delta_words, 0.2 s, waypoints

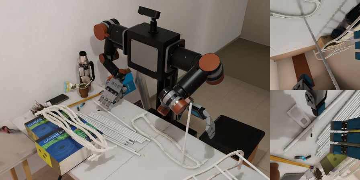R -183 1301 1727, -46 89 1, 64 33 70, 34, tips -99 -64 137, -99 -111 135, -73 -127 132, -46 -142 128. L 301 1101 1271, -60 44 -67, 80 25 -54, 145, tips -105 35 147, -157 205 127, -127 221 126, -95 235 127. Camera 1380, 0 56 83, 100 0 0

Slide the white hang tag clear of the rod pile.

R down 11 away 8 tipnear 2 tipleft 2 open 2t500499500i500500500m500500500r500500500 L right 0 tipaway 0 close 1t500500500i500500500m500500500r500500500
